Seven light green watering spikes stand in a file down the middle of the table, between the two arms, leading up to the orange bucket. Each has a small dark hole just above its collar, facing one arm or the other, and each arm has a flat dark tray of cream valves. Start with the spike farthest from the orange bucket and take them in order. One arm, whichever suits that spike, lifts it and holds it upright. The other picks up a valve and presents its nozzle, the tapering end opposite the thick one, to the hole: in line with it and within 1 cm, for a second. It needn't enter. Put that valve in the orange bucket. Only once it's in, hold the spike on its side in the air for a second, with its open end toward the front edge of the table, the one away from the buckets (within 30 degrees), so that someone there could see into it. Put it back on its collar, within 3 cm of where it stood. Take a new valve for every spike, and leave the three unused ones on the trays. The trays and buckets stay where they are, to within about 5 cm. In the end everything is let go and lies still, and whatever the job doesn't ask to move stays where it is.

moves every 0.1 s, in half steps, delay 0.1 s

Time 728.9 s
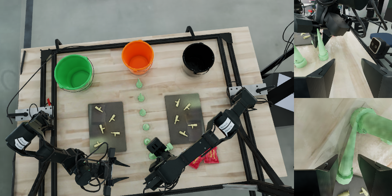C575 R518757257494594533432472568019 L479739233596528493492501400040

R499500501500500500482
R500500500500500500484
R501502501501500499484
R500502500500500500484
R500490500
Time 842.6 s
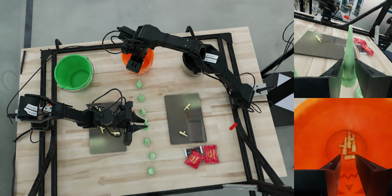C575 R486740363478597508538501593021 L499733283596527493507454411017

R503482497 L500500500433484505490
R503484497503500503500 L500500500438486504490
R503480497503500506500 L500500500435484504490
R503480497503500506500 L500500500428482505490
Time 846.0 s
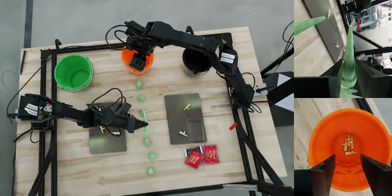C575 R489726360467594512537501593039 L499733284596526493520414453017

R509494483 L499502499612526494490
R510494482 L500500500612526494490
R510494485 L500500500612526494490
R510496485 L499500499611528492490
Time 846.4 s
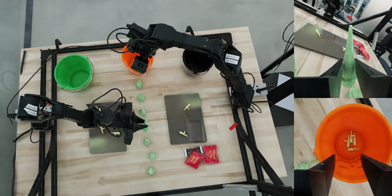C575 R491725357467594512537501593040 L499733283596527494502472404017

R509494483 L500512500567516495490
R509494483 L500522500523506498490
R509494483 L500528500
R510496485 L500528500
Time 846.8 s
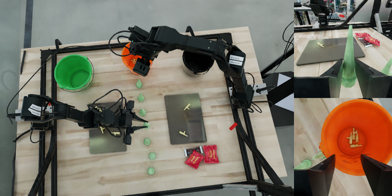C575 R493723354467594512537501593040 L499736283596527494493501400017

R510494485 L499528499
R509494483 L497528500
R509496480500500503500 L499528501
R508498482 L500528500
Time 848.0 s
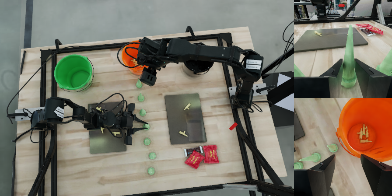C575 R497724343456589512532504595040 L499748283596527494493501400017

R499510482501492510500 L500500500500500500523
R499510482502492511500 L500502500500500500523
R501512483501494510500 L500502500500500500520
R501510483501494510500
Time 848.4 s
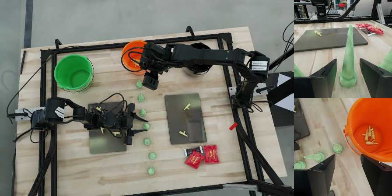C575 R497726340449585510527505596040 L499748283596527494493501400038

R502510482501492510500 L490496501
R502512482502492511500 L479494501
R501512483501494513500 L472496502
R501510483500494511500 L472496502
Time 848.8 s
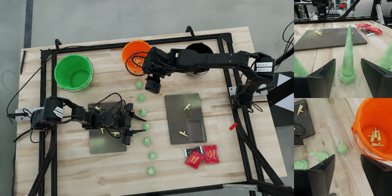C575 R497728337443582508523506597040 L496747283596527494493501400039

R501510483501492510500 L472494502
R502508482501492510500 L472496502
R502510482501492510500 L473500501508504509490
R502510482501494510500 L474502502515506516490
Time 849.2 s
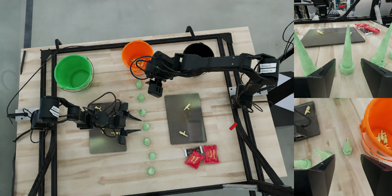C575 R498730333436577505517508598040 L490746283596528493493502400036

R501510483502494511500 L474504502523508522494
R501510483501492510500 L474504502526510525500
R501510480500492511500 L472504502525512523500
R501510480500492511500 L470502503521514522500
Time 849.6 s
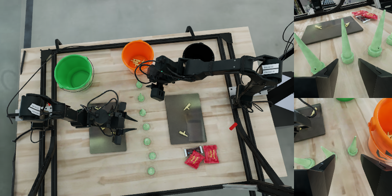C575 R498732329430572503512508599040 L485747283589544493484516403030

R502512482502492511500 L469504502519514520500
R502510482502492511500 L469504502519514520500
R502510482501492510500 L472504502518514519500
R501510480501492510500 L472502502515514519500
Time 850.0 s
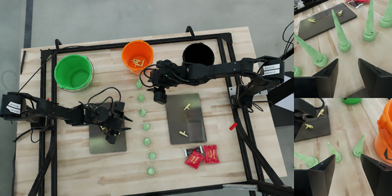C575 R498734326425566500506508599040 L479747284581557490471525408030

R501510480501492510500 L470502503514514517500
R501510483501494510500 L472500502514516517500
R501510483500492511500 L472502502512516519500
R502510482500492511500 L470504503512516519500
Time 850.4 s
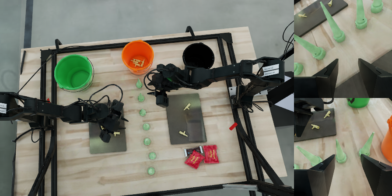C575 R498736322420560496501508600040 L473747284572568487458529414030

R501510480501492510500 L472502502511518517500
R502510482501492510500 L472502502509518516500
R502512482501492510500 L470502500508518517500
R502510482501492510500 L470502503507518516500
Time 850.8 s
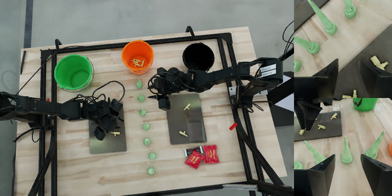C575 R499738319416554492495508600040 L467748284562577484445528422030

R501510483501494510500 L470500503505520514500
R501512483501492510500 L472502502505520514500
R502510482500492511500 L472502502505520514500
R502510482501492513500 L469502502504518516500
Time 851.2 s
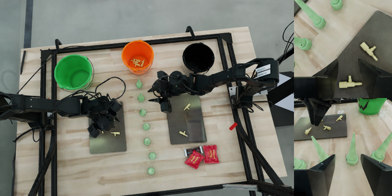C575 R499740315413548487489507599040 L461748285551583478432524431030

R502512482501494510500 L469502502501518513500
R501510480501492510500 L470502500501520513500
R502510482501492510500 L472502502500520511500
R503510483501492510500 L472502502498518513500
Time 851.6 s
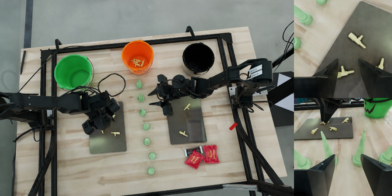C575 R499742311411541483484506599040 L455748285541587473421518441030

R500506489501496507500 L482502501498512507500
R502508490500496506500 L484500501497512506500
R502508490500494506500 L482502501497512506500
R500506489501494507500 L480502502498512507500
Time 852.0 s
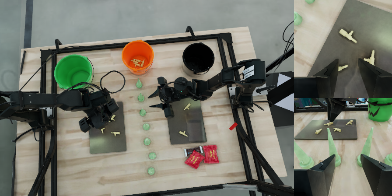C575 R499743309409537480480505598040 L451748286533588467416513448030

R500506489501496507500 L482502501498510507500
R502508490500496506500 L484500501497510506500
R502508490501496504500 L484500501497510506500
R502506493501496504500 L487502501498508504500
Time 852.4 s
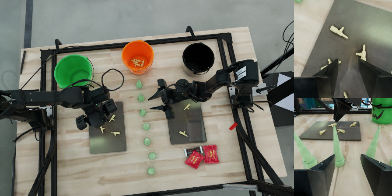C575 R500744307408533478478503597040 L448748286528589464412509453030

R502506493 L487502501497508503500
R502504493500498503500 L490502501497508503500
R502504493498498504500 L490500501497506503500
R502506493498496504500 L490502501497506503500
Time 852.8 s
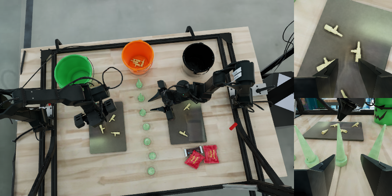C575 R500745305408531476475502597040 L446748286524589461409506458030

R500504494501498504500 L489502500497506503500
R500504494 L490502501497506503500
R500502494500498503500 L489502500497504503500
R502504496500496503500 L490502501497504503500
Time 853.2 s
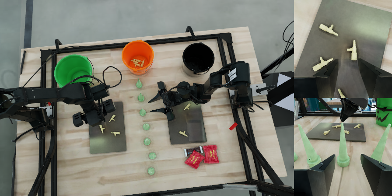C575 R500745304408529475474502597040 L444748286521588458408504461030

R502504496501496504500 L492500500497506503500
R502504493 L490502501497506503500
R502504493500498503500 L489500500497506503500
R500504494501498504500 L489500500497506503500
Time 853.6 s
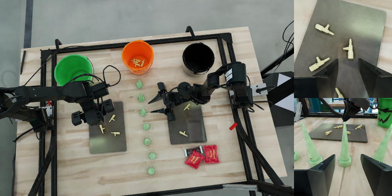C575 R500746303408526472472501596040 L442748286518587455407502465030

L494500500
hold
hold
hold
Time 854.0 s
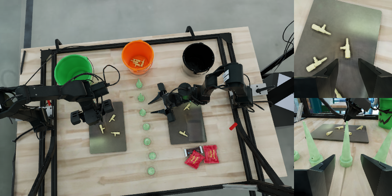C575 R500746303407525472472501596040 L441748286517587454406501466030

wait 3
R492502497 L500506497
R482502495 L503512494
R478504494 L502516490
R478506494500498500500 L500516492
R478506494 L500516492
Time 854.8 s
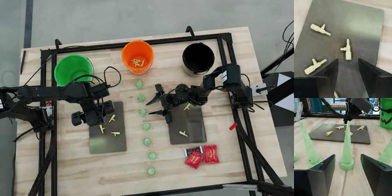C575 R496747301407525472471500596040 L442750285517587454406501466030

R478506494 L502516490
R478506494 L502516490
R478504494 L500516492
R482504495 L500514492
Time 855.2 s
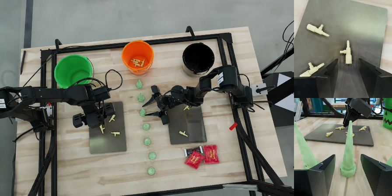C575 R492748300408525471470500595040 L442753283517587454406501466030

R486504494 L502512493
R492504497500500500461 L502508496499500501469
R494502500500500500461 L499506499499498501469
R497500500500500500474 L500502500500498500482
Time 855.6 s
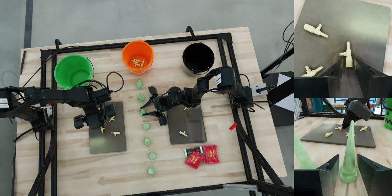C575 R490749299408525471470500595017 L443755282517587454406500466009

R499500499499500501484 L499500499500500500492
R500500500500500500484 L499502499499502501492
R500500500500500500484 L499502499500500500492
R500490500 L500488500
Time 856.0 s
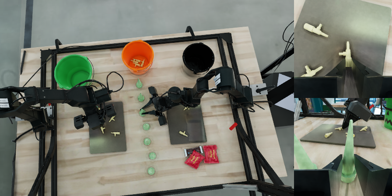C575 R490749299408525471470500595017 L443755282517587454406500466009

R501480501 L500478500501496501492
R500476500 L510472505504486502492
R501476499 L514476506507476504492
R500474500 L522478509508468503492
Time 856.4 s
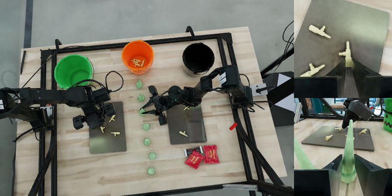C575 R490745299408525471470500595017 L444751283519589458409500458009

R501474501 L522478509508466503492
R500474500 L522480509507466502492
R500476500 L521480508506464500492
R500476500 L524478508504464499492
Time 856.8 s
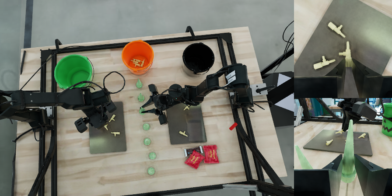C575 R490740299408525471470500595017 L448747285526591469422501438009

R500474500 L522478509504464499492
R499472499 L522478509503464497492
R499474499 L521478511502462496492
R500484500 L513486505484436507492
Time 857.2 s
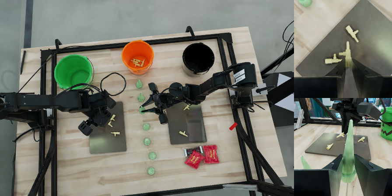C575 R490736299408525471470500595017 L452744287533592478438503422009

R500494500 L506494500466410516492
L501498499473438512492
L500500500490478504492
hold
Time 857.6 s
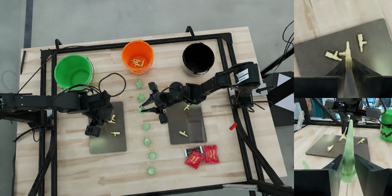C575 R490734299408525471470500595017 L454743288535591480477488403009

hold
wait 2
L517496506503496497492
L557490523509482489492
L602480542512466478492
